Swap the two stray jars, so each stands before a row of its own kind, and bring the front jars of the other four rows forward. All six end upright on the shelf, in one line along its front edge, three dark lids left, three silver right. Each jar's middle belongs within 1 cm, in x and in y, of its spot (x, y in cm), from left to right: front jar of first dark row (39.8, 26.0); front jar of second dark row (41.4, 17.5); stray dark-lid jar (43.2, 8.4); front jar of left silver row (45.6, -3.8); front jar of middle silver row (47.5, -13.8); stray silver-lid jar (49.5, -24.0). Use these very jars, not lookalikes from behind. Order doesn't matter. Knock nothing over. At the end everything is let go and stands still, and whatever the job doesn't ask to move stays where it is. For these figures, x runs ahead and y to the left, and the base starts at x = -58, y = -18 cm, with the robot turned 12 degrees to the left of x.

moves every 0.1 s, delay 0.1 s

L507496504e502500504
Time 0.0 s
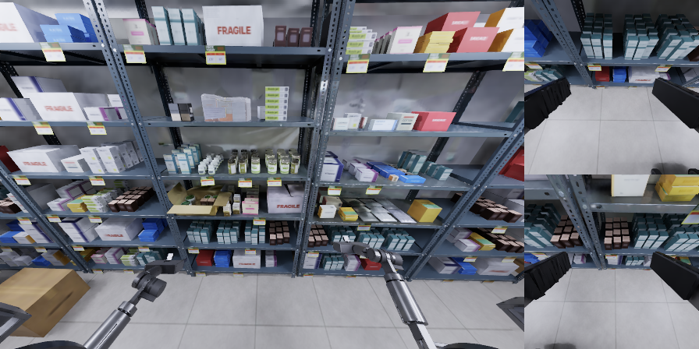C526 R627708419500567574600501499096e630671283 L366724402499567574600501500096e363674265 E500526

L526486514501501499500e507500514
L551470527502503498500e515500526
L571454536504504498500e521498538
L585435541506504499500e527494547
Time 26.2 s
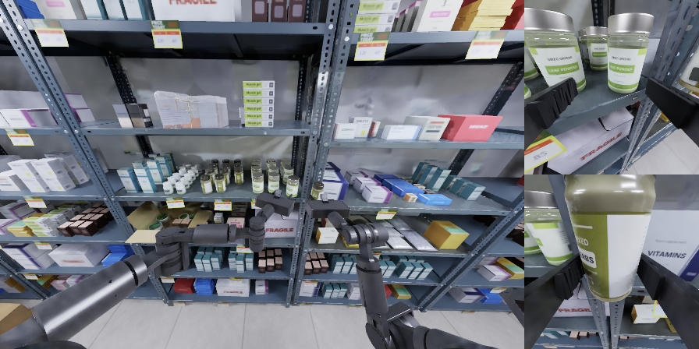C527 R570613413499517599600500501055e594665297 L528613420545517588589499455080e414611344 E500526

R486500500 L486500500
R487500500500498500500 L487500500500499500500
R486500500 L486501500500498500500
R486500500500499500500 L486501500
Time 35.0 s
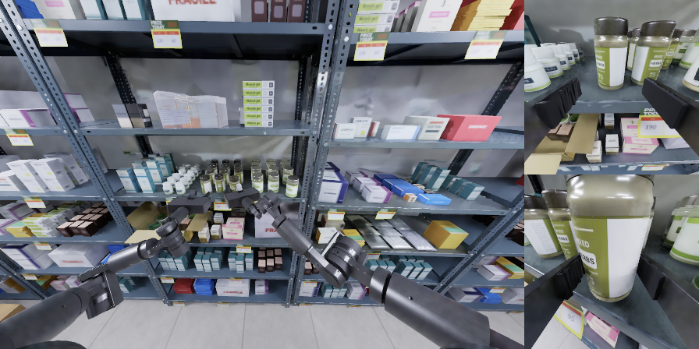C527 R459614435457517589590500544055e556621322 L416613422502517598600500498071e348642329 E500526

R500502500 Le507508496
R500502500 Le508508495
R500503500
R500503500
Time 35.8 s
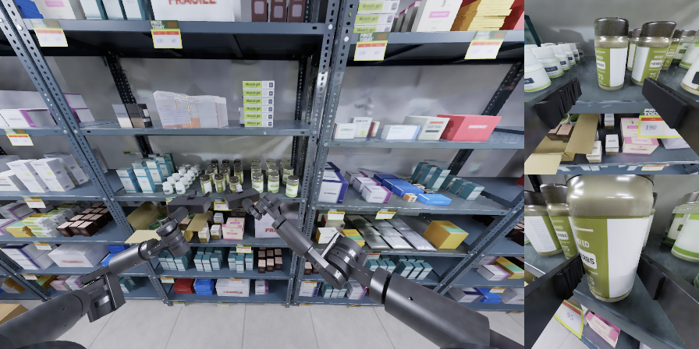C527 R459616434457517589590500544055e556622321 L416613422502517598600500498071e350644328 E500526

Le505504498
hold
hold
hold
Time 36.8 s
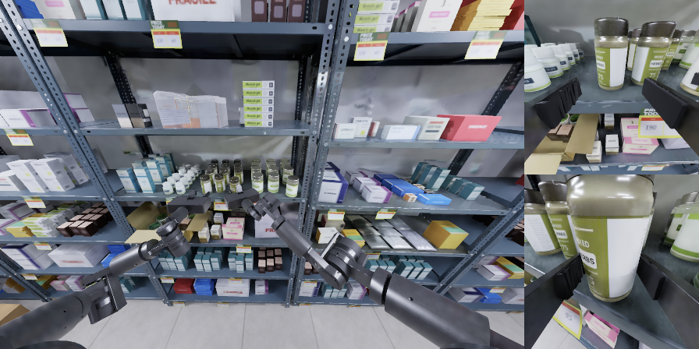C527 R459616434458516589590499543060e556622321 L416613422502517598600500498071e350645327 E500526

R500500500500499500505
hold
hold
hold
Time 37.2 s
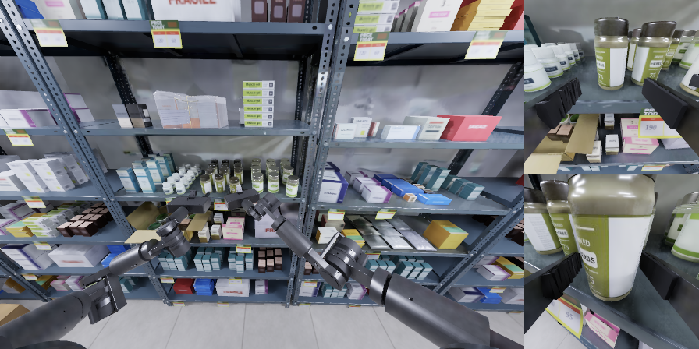C527 R459616434457517589590499543070e556622321 L416613422502517598600500498071e350645327 E500526

R503499495
R506497490
R506498489
R506498488
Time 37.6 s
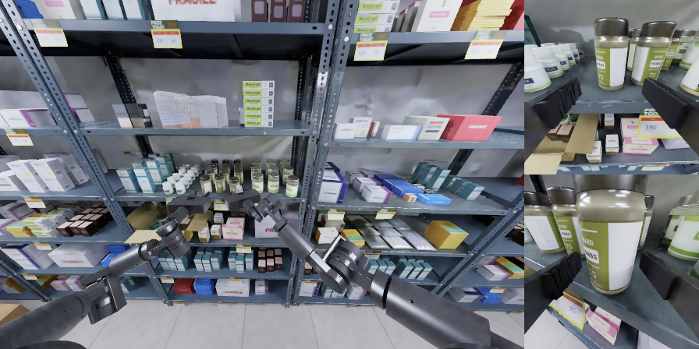C527 R460615432457517589590499543070e557625320 L416613422502517598600500498071e350645327 E500526

R504499493
R506500495500501500500
R510499493500502500500
R511499492500503500500
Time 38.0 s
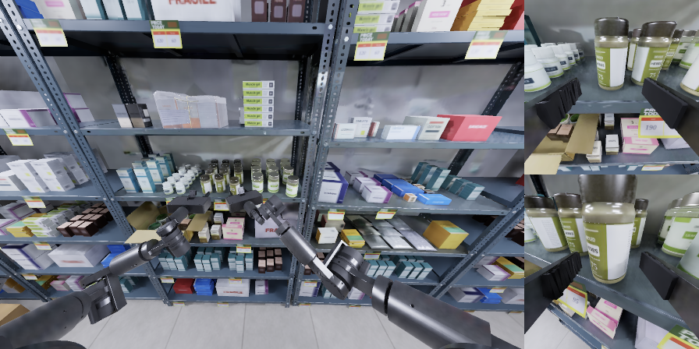C527 R463614428458517589591499542070e558629318 L416613422502517598600500498071e350645327 E500526

R510499493
R510499495500504500506
R513500498500506500506
R512498498500505500500
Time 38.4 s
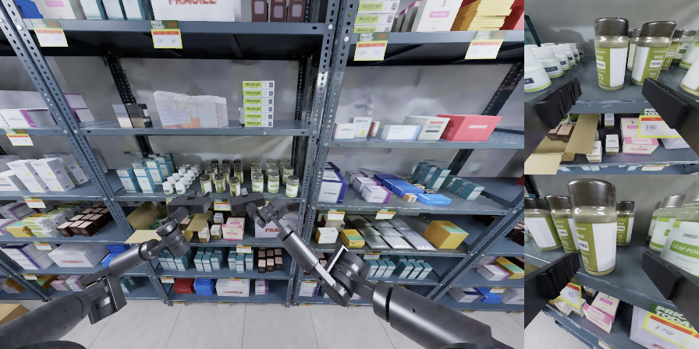C527 R468614426464517592593499536074e558632315 L416613422502517598600500498071e350645327 E500526

R513499499500506500500
R513499499500506500500
R513499499500506500500e502500502
R513499500500506500500e502499503
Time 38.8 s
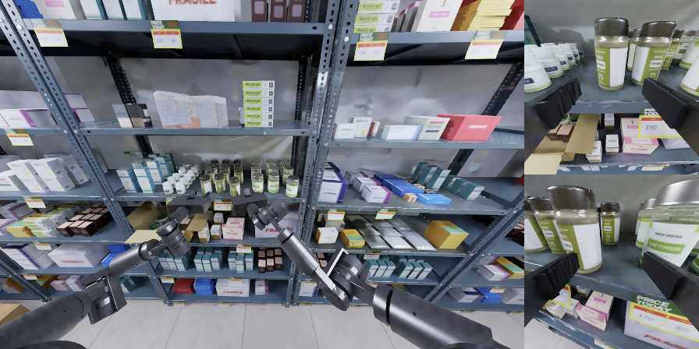C527 R474614425473517595596499527075e558633313 L416613422502517598600500498071e350645327 E500526

R513498501500506500500
R507500500500503500500
R505499499500502500508
R510499500500505500508
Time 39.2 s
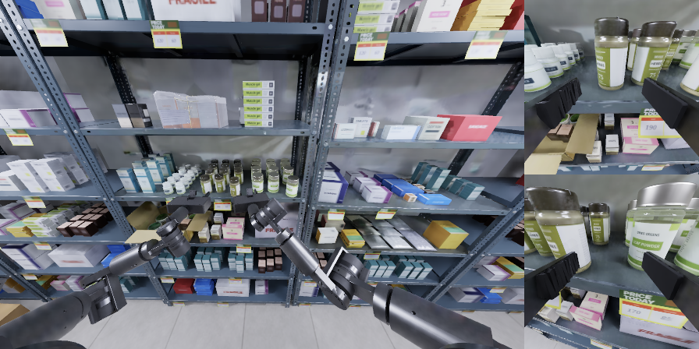C527 R479613425480517597598499520078e558633314 L416613422502517598600500498071e350645327 E500526

R509500500500505500500
R508500500500504500500e502499504
R508499500500503500500e503499505
R507499500500503500500
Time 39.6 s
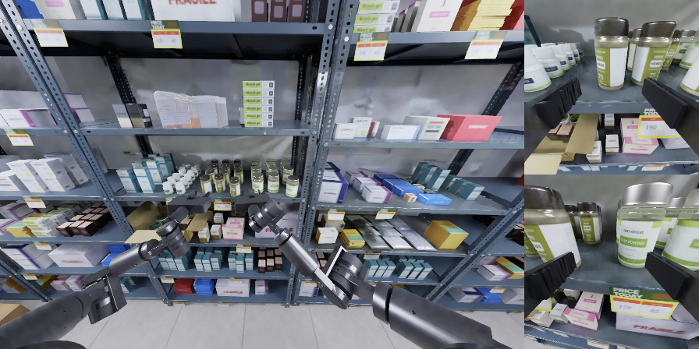C527 R483613425487517598599500513083e557632314 L416613422502517598600500498071e350645327 E500526

R506500500500503500500
R505499500500502500500
R505499500500502500500
R505500500500502500500
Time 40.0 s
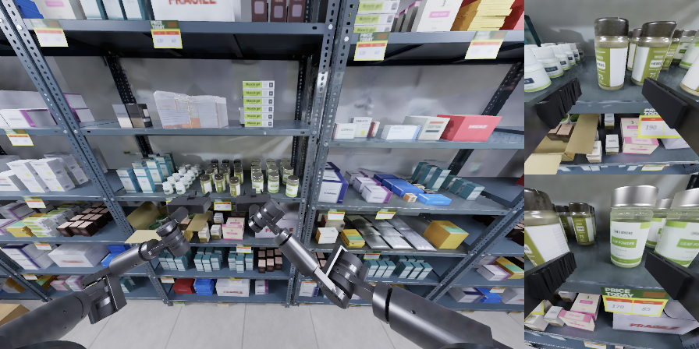C527 R486613425492517598600500508083e557632314 L416613422502517598600500498071e350645327 E500526

R504500500500502500500
R503500500
R503500500500501500500e503498505
R503500500500502499500e503498506
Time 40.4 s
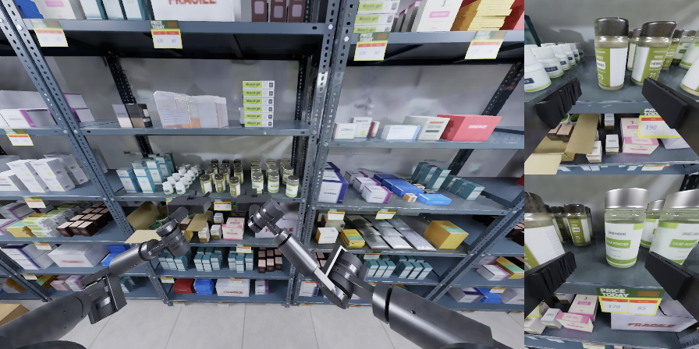C527 R488613425495517598600500505083e557632314 L416613422502517598600500498071e350645327 E500526

R503498501
R502499500500501500500
R502501500
R502500500
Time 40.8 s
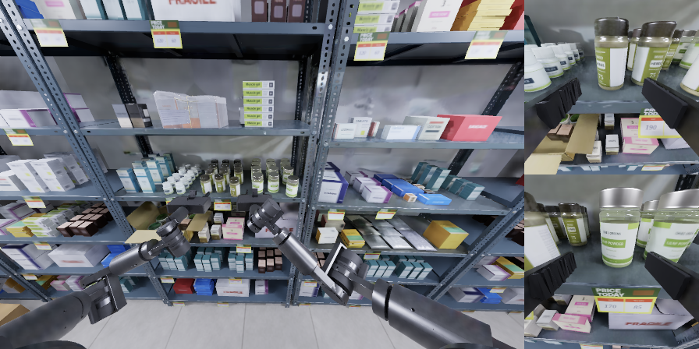C527 R489613425497517599600499503083e557631315 L416613422502517598600500498071e350645327 E500526

R502500500500501500500
R502501500
R501500500500501500500
R502500500
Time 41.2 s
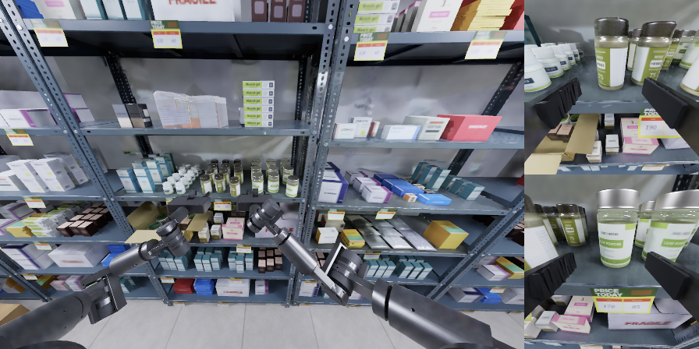C527 R490613425499517599600500501083e557631315 L416613422502517598600500498071e350645327 E500526

R502499500500501500505
R502500501500501500505
R501500501
R501500501
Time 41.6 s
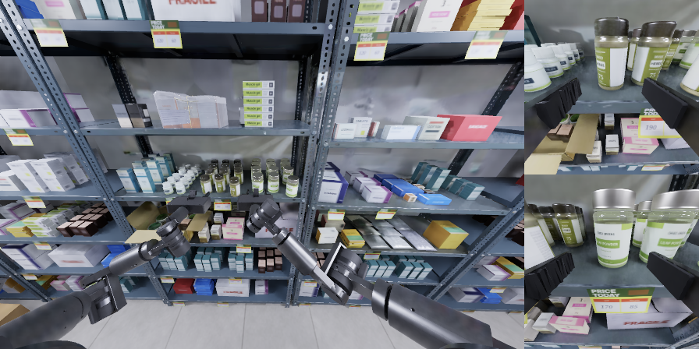C527 R491613425500517599600500500088e557630315 L416613422502517598600500498071e350645327 E500526

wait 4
R501501506 L500500506
R501502511500501499500 L500500512
R501502513 L500500514500499500500
R501501512 L500501514
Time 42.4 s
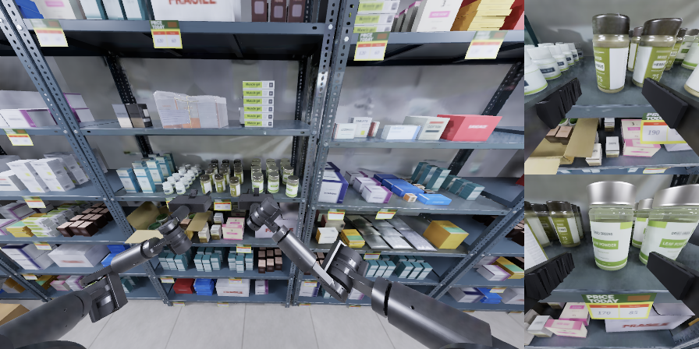C527 R492614429501517599600499499088e557629317 L416613425501517598600500499071e351645328 E500526

R501501512 L500501513
R500501513 L500500513e506501501
R500500513 L500500513e507502501
R501500512 L500501512
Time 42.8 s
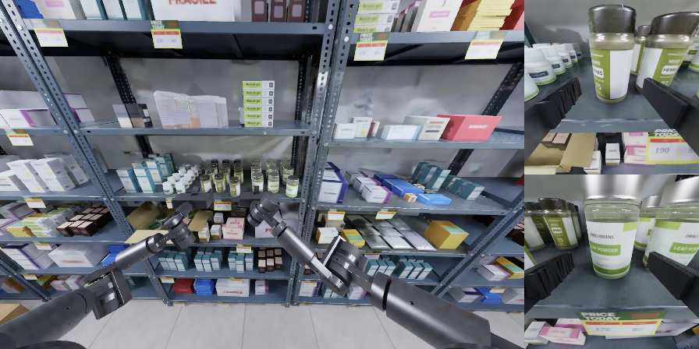C527 R492614434501517599600499499088e557626319 L416614431501517598600500499071e352644329 E500526

R501500507 L499500507
R500500506 L499500506
R500501509 L500500509
R500500509 L500500509
